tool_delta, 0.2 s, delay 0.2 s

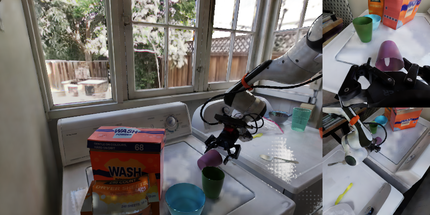R 229 428 633, -62 55 -56, -66 2 75, 85. Camera 465, 0 30 95, 100 -1 0

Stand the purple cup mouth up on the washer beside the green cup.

R501514506499511498499
